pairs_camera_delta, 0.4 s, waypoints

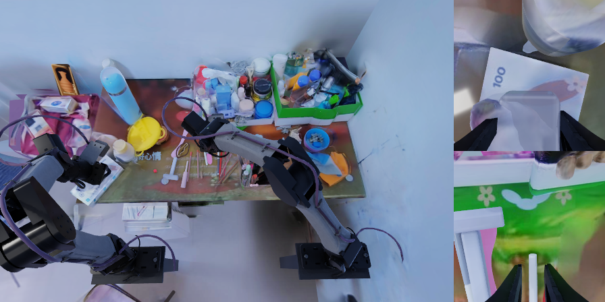R -33 -30 923, 7 0 100, 100 -3 -7, 17. L -421 64 851, 13 8 99, 93 32 -15, 41. Camera 854, 0 -42 -91

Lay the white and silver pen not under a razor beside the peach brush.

R: position x=+0 y=+10 z=+14 rotation rx=-0.7 ry=+0.0 rz=+0.0 grip=-1 | L: grip=-13
